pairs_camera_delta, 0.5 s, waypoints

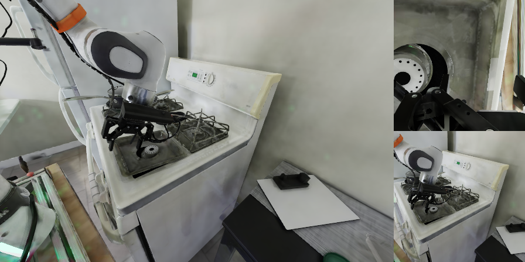R -242 61 457, -36 89 27, -70 -7 -71, 82. Camera 353, 5 -85 -53

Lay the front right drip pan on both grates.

position x=-5 y=+28 z=+16 rotation rx=-0.3 ry=+0.8 rz=+0.0 grip=-1
